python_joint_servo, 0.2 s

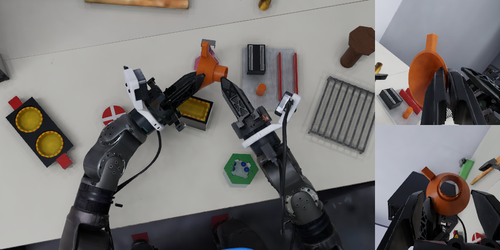R joints -10 -18 7 -31 94 7 -22, 343 -88 197, 94 34 9, 19 -27 -95, 51. L joints -45 25 -24 15 -76 19 -32, 361 -39 210, 40 -88 27, -79 -18 58, 5. Camera 77 36 958, 26 -5 -96, -20 -98 0
right.servo_j([-0.180, -0.308, 0.122, -0.543, 1.637, 0.127, -0.386])
right.gripper.move(0.051)
left.servo_j([-0.790, 0.434, -0.414, 0.255, -1.319, 0.336, -0.560])
left.gripper.move(0.005)

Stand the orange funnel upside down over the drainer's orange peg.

right.servo_j([-0.273, -0.285, 0.134, -0.451, 1.613, 0.116, -0.403])
right.gripper.move(0.052)
left.gripper.move(0.000)
